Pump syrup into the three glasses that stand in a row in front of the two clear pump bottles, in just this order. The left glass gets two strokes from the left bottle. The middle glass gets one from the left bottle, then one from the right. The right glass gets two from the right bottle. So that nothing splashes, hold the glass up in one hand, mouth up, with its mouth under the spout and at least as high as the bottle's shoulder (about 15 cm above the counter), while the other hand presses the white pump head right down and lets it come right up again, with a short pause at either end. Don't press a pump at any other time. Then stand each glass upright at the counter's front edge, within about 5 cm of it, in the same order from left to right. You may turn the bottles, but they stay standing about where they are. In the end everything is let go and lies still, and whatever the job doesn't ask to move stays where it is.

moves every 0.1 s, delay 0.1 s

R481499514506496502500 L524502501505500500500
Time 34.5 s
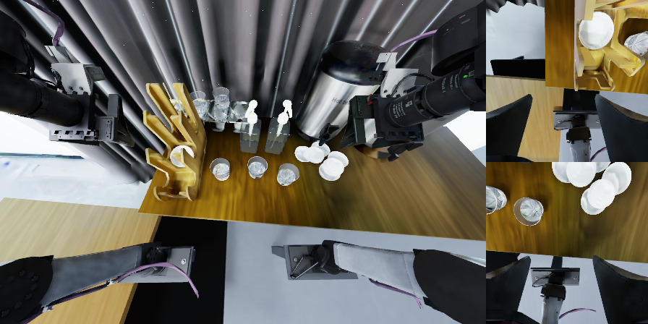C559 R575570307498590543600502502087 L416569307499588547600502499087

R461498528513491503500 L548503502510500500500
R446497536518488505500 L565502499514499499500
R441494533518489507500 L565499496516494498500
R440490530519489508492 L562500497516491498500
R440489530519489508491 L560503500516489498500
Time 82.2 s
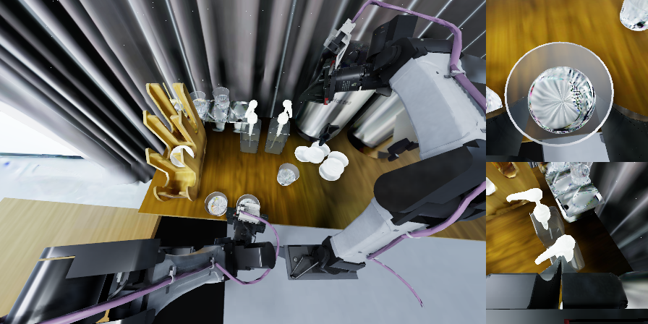C559 R546568355418537544548502588000 L505639281519534592598501480086

L497505482
L496500475
L498492475499499496500
L502474480498499493500
L508456487497499490500
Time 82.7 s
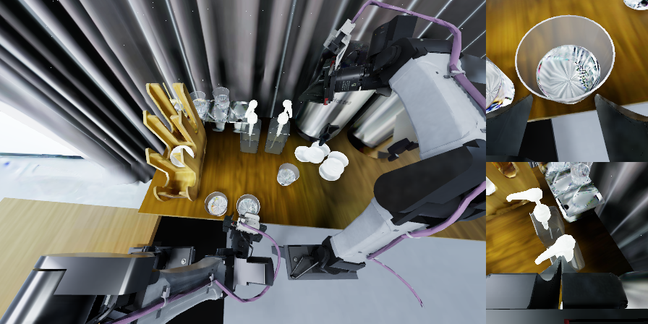C559 R546568355418537544548502588000 L499640272517535592596514477086

L514440492497498487500
L518432493497498485500
L526439502498499487500
L533446511498500488500
L542466526499501493500
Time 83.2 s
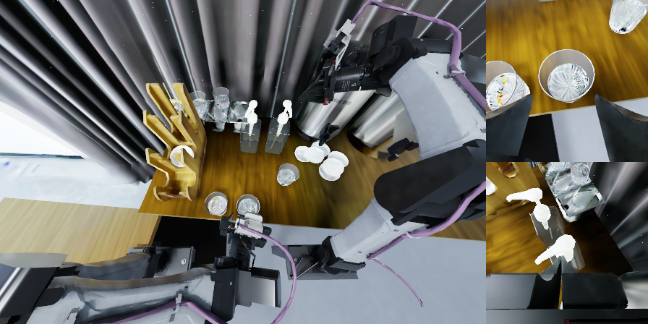C559 R546568355418537544548502588000 L505619271520534592597504478086

L547482537499503498500
L549496543499505504500
L548507542499507510500
L551508542498508509500
L554504542498508506500
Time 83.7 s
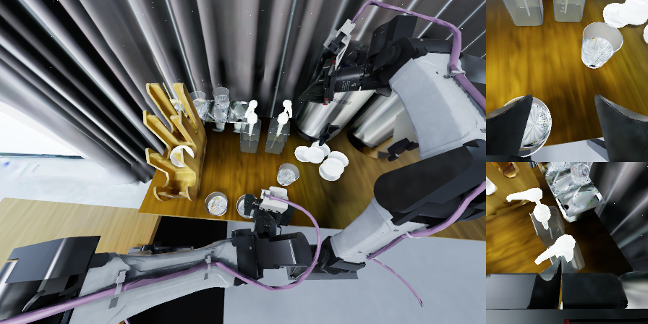C559 R546568355418537544548502588000 L522616286522533592598498478086

L556502543498508504500
L557502543499508503500
L540500528499507502500
L523498514499506501500
L512494505499504499500
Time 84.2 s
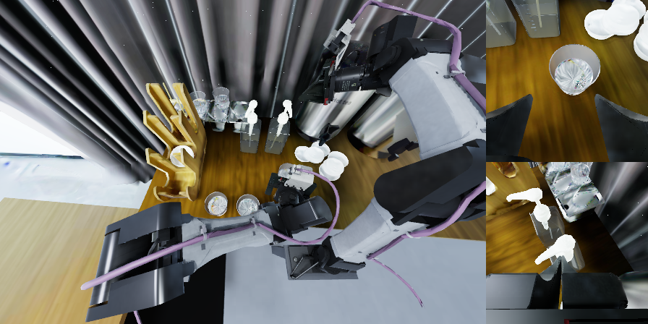C559 R546568355418537544548502588000 L540620301525535590596504472086

L511492505499503497500
L510493505499502497500
L509493505499501497500
L507495504
L503499503
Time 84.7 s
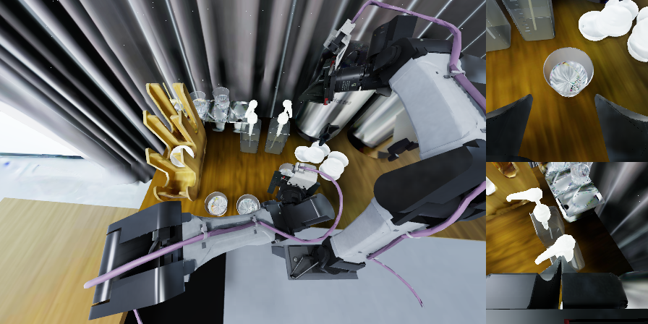C559 R546568355418537544548502588000 L542618302527535590595502470086

L500502502
L499502501
hold
hold
hold
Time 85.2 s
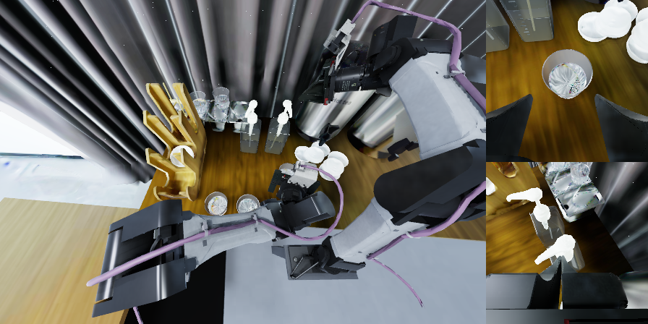C559 R546568355418537544548502588000 L543618302528535589595502470086

hold
L500516501500503500500
L500533502500506500500
L496552501499508503500
L489567499498510508500
L492563504498510509500
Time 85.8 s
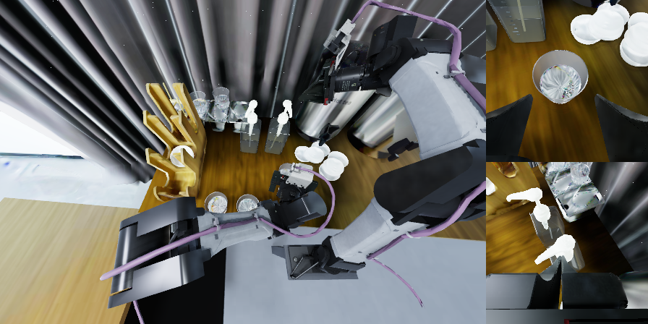C559 R546568355418537544548502588000 L545628304535532588594496465086

L496553509499509508500
L502535517499507506500
L505522521499505506500
L509508520500504503500
L511500517500503501500
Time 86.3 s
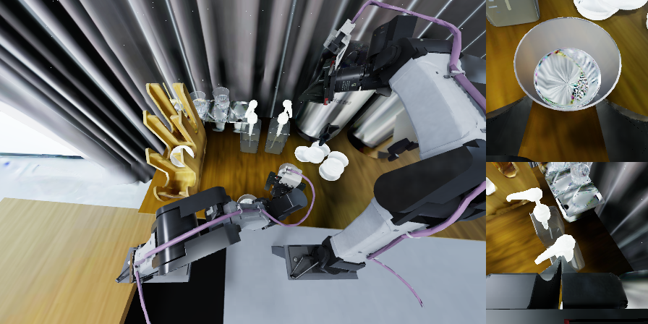C559 R546568355418537544548502588000 L546641312538535586592500460086

L506503508500503502500
L504503502500503502500
L501503499
L501502498
L501501499
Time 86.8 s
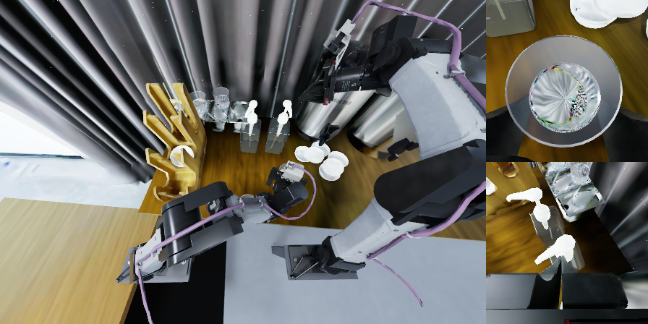C559 R546568355418537544548502588000 L547641315539536585591501458086

hold
hold
L500501499500500500466
L500501499500500500466
L499501499500500500481
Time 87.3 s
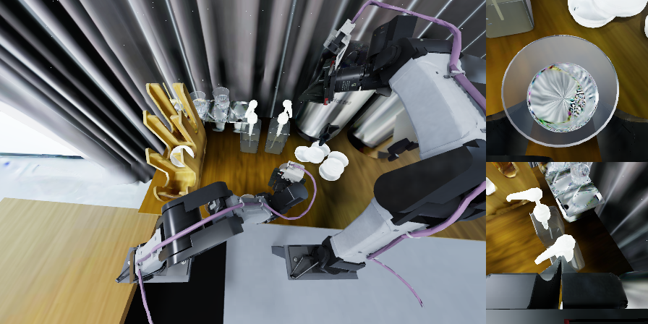C559 R546568355418537544548502588000 L548641315540536585590501457071

L499501499500500500482
L499501499500500500482
L499501499500500500482
L499490500
L499479500
L497463508
L495447516501501499490
L494431527502503496490
L495416537504503493490
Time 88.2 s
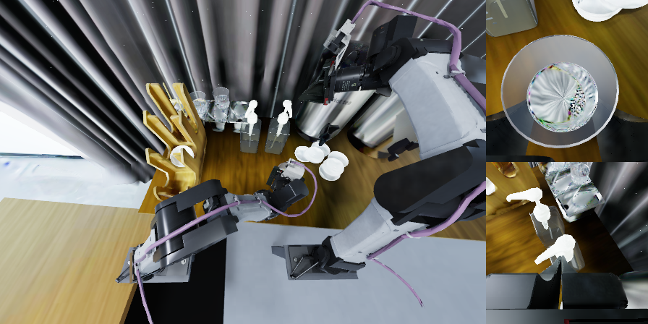C559 R546568355418537544548502588000 L543640316537543582589507456071

L497405542505505490490
L497401542506507488490
L500416538506507489490
L503433534505506491490
L507449520505505493490
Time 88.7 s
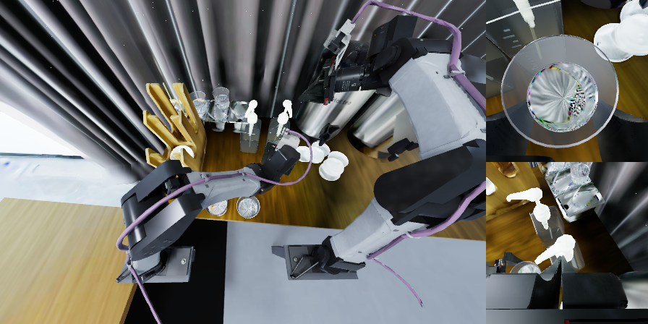C559 R546568355418537544548502588000 L538621334541542581588504453071

L508458508505504494490
L508464503504503494490
L507465502504502494490
L507464503504501493490
L506464503505501493490
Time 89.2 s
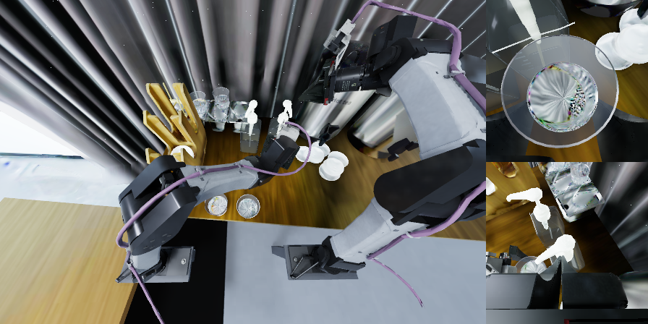C559 R546568355418537544548502588000 L539619335544542580587504450071

L505467502504500494490
L502472502504500495490
L502477502503500496490
L500486501
L500496500
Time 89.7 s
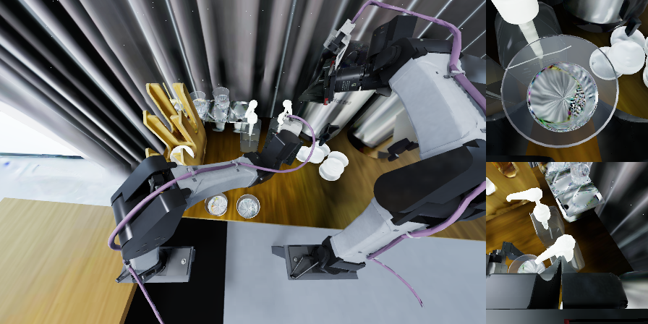C559 R546568355418537544548502588000 L540611336546537581587501450071

L500503500
L500504500
L500504500
L500504500
L500504500
L500504500
L500504500
L500504500
L500504500
R491503505 L501504503497500501490
R483505510 L502504507495500501490
R477507513 L504503509493500501490
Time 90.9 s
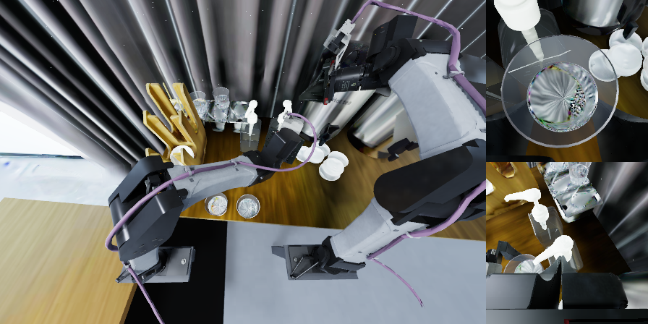C559 R546568357419537546549499587000 L541609336546538580586501449071

R470510512497500500500 L504507512492500501490
R477519509495501501500 L503514510493499501490
R487526505495502501500 L502519505494499500490
R499541504489505499500 L502520501495499501490
R504548503485507496500 L501519500495499501490
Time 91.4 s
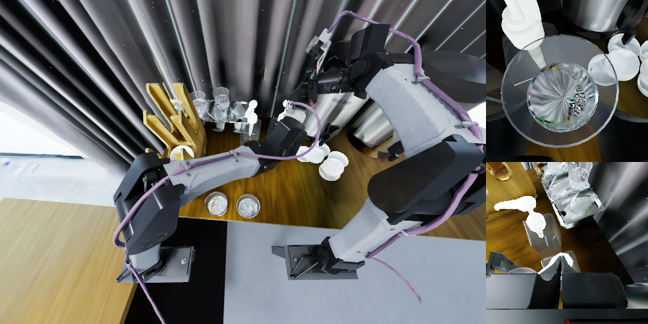C559 R538574361418536545548499588000 L541606339547541578586499449071

R508562502481508493500 L501517501496499501490
R512578502477510491500 L501517501496499500490
R514586502475511489500 L500515501497499501490
R516592501473512488500 L499510501
R518593499472512488500 L499503501
